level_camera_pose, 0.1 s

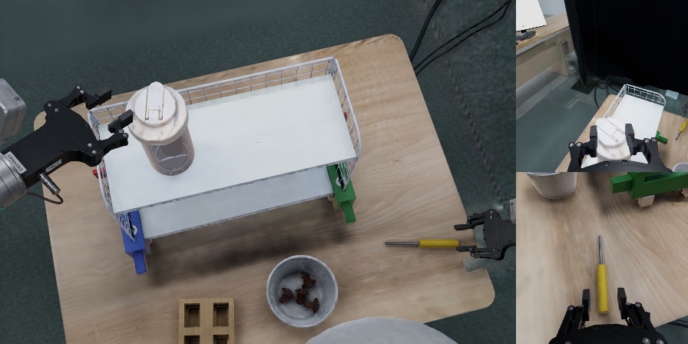R 384 1160 254, -84 54 1, 1 0 100, 34. L -176 701 309, 69 28 67, 70 0 -72, 35. Camera 1217, 0 95 31, 100 0 0
R596790313416554501501500600034 L456675327569528567570500428035

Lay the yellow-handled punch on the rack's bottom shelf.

R595791313416554501501500600034 L456675327569528567570499428034
